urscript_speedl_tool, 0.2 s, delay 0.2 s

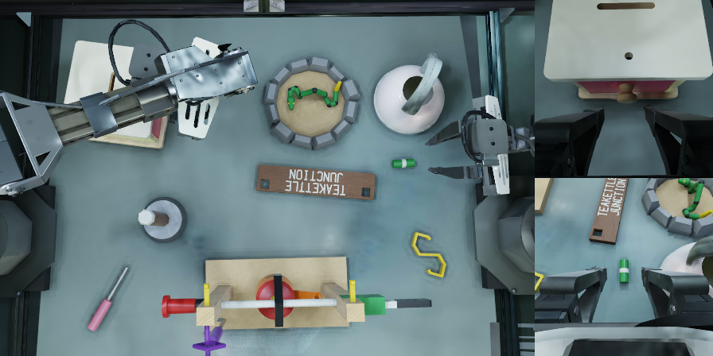R 277 776 130, -71 70 -4, -7 -2 100, 36. L -155 773 222, -56 83 7, 14 1 99, 39. Camera 858, 0 99 12, 100 0 0

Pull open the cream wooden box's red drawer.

speedl(in_tool([-0.024, 0.001, 0.020, 0.01, 0.02, -0.01]), a=5) # right
rq_move(109) # right
speedl(in_tool([0.001, 0.000, 0.002, 0.00, 0.00, 0.00]), a=5) # left
rq_move(92) # left
